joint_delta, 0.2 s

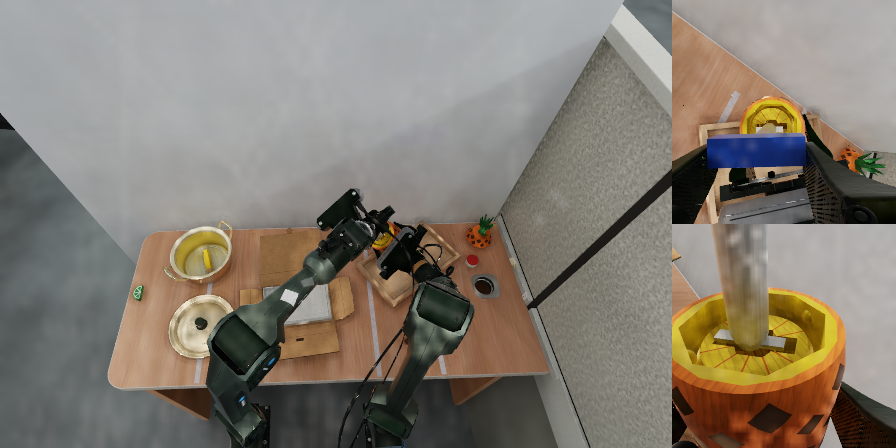R joints -30 111 -47 -70 -56 -6, 435 -193 104, 83 45 -34, 56 -62 55, 82. L joints -44 99 -89 15 49 -84, 375 -126 233, 58 -24 -78, 41 -74 53, 56. Camera -122 -37 1001, 56 -2 -83, -3 -100 0

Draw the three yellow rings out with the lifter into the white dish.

R500500500500500500478 L500502493500504498485
